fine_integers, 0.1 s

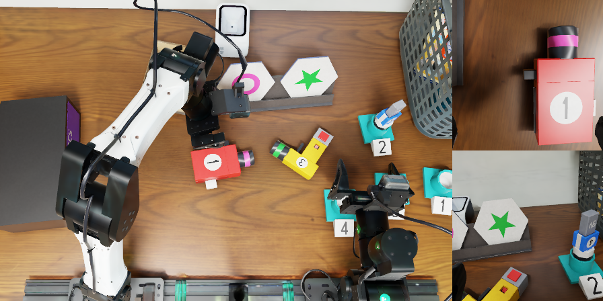R 243 -256 182, 100 -4 -8, -4 -100 -4, 98. L 354 47 121, -4 -31 -95, -99 -14 9, 95. Camera 26 34 900, 33 -2 -94, 0 -100 2
24258,-25626,18167,-23047,943,-21281,9800,35448,4733,12149,21774,-18587,2567,9502

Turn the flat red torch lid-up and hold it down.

24257,-25632,18181,-23039,955,-21285,9800,32191,6112,11069,23656,-19680,858,9566
